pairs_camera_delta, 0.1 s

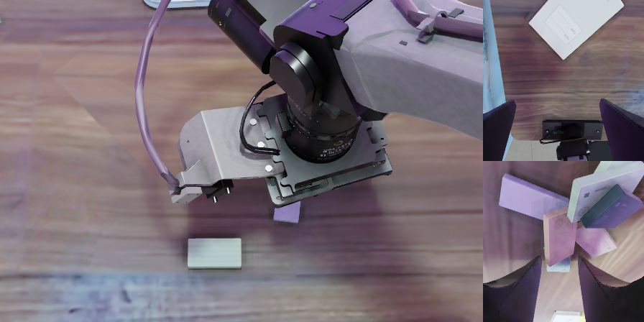R 93 -3 736, -2 34 94, -29 -90 32, 38. L -390 -127 467, -2 -12 99, 100 -2 2, 87. Camera 708, 1 -34 -94

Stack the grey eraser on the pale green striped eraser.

R: position x=+6 y=+1 z=+4 rotation rx=+0.6 ry=+1.1 rz=-0.8 grip=-1 | L: position x=+0 y=+0 z=+0
